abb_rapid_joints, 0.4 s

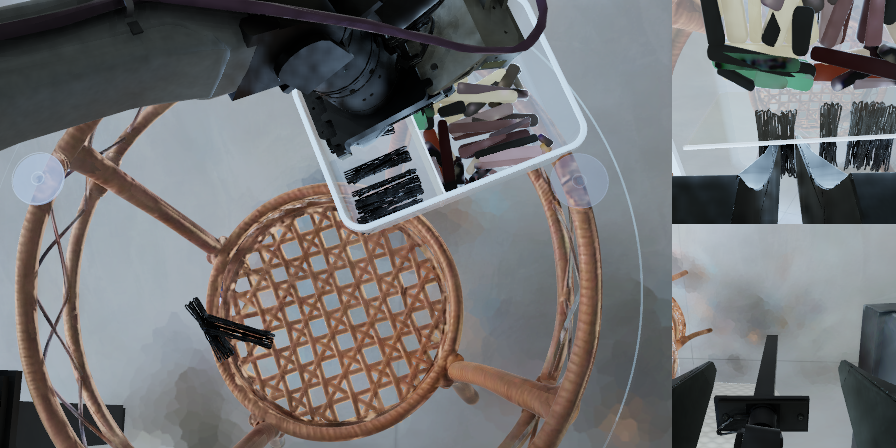R joints -10 85 111 -86 -5 -10, 275 -439 323, 50 0 -87, 2 -100 1, 87. L joints -57 126 95 -41 7 10, 242 10 22, 7 -32 -95, -93 -37 5, 10. Camera 13 -29 700, 21 9 -97, 2 -100 -9
T_ROB_R: MoveAbsJ [-10.3,84.6,110.6,-86.5,-5.2,-9.8], vmax, fine, tool0;
T_ROB_R: g_MoveTo 87.0;
T_ROB_L: MoveAbsJ [-56.7,126.3,95.2,-41.0,6.6,10.0], vmax, fine, tool0;
T_ROB_L: g_MoveTo 9.9;

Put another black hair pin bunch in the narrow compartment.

T_ROB_L: MoveAbsJ [-56.8,126.1,94.6,-39.0,1.0,12.0], vmax, fine, tool0;
T_ROB_L: g_MoveTo 0.0;
